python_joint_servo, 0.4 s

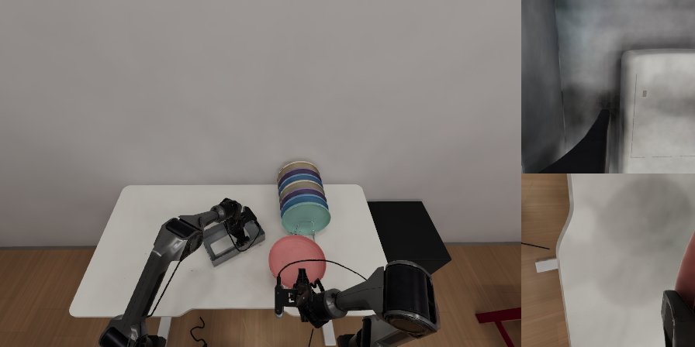R joints 69 89 -19 -69 30 42, 160 -155 140, 46 0 -89, 89 0 46, 4. L joints -30 146 -104 -1 50 27, 406 66 23, -1 -3 -100, -84 -55 3, 80. Camera -96 -31 1005, 66 0 -75, -1 -100 0
right.servo_j([1.209, 1.553, -0.324, -1.207, 0.523, 0.728])
right.gripper.move(0.004)
left.servo_j([-0.519, 2.550, -1.808, -0.015, 0.866, 0.469])
left.gripper.move(0.080)

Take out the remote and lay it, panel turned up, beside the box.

right.gripper.move(0.000)
left.servo_j([-0.512, 2.551, -1.805, -0.015, 0.852, 0.485])
